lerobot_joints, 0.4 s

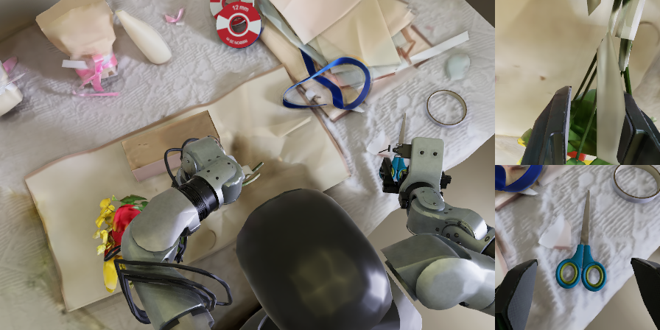R joints 37 -46 -14 -48 78 16 -50, 159 -310 89, 62 -45 -64, -59 -81 -1, 71. L joints -99 19 -96 16 -10 78 -76, 285 71 65, -3 30 -95, -100 -3 3, 26. Camera -2 105 961, 32 -18 -93, -49 -87 0
{"right_j1.pos": 37.2, "right_j2.pos": -46.1, "right_j3.pos": -13.7, "right_j4.pos": -48.1, "right_j5.pos": 77.6, "right_j6.pos": 16.0, "right_j7.pos": -50.2, "right_grip.pos": 86, "left_j1.pos": -98.8, "left_j2.pos": 19.3, "left_j3.pos": -96.2, "left_j4.pos": 15.7, "left_j5.pos": -9.7, "left_j6.pos": 77.9, "left_j7.pos": -75.6, "left_grip.pos": 31}

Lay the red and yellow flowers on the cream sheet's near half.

{"right_j1.pos": 37.2, "right_j2.pos": -46.1, "right_j3.pos": -13.7, "right_j4.pos": -48.1, "right_j5.pos": 77.6, "right_j6.pos": 16.0, "right_j7.pos": -50.2, "right_grip.pos": 86, "left_j1.pos": -97.2, "left_j2.pos": 2.5, "left_j3.pos": -99.5, "left_j4.pos": 42.5, "left_j5.pos": -14.7, "left_j6.pos": 70.2, "left_j7.pos": -73.2, "left_grip.pos": 0}
